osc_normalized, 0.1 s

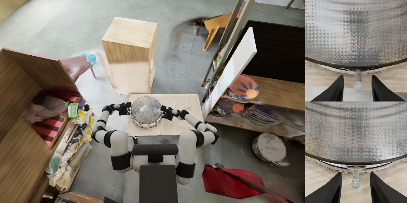R 454 -101 64, 18 61 -77, 96 -28 0, 33. L 488 199 60, 4 -63 -77, -100 -8 2, 33. Camera -158 27 1344, 51 -2 -86, -1 -100 2

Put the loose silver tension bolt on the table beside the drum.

[0.001, -0.057, 0.027, -0.030, -0.003, 0.010, 0.23, -0.025, 0.078, 0.070, 0.017, 0.012, 0.062, 0.16]
